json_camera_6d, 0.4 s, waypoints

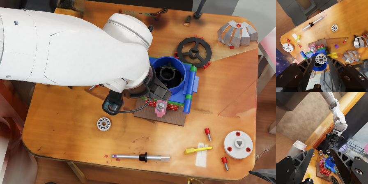R 204 170 697, -94 -35 7, 31 -90 -32, 51. L 12 -11 814, 15 19 97, -84 -49 22, 32. Camera 924, 0 -39 -92
{"right": {"position": [0.204, 0.170, 0.697], "rotation": [-0.170, 0.277, -0.946, 0.311, -0.895, -0.318], "gripper": 0.051}, "left": {"position": [0.012, -0.011, 0.814], "rotation": [-0.518, 0.851, -0.089, -0.843, -0.490, 0.222], "gripper": 0.032}}

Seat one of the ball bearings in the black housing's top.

{"right": {"position": [0.204, 0.170, 0.697], "rotation": [-0.170, 0.277, -0.946, 0.311, -0.895, -0.318], "gripper": 0.051}, "left": {"position": [0.040, -0.031, 0.823], "rotation": [-0.583, 0.810, -0.066, -0.795, -0.551, 0.253], "gripper": 0.000}}
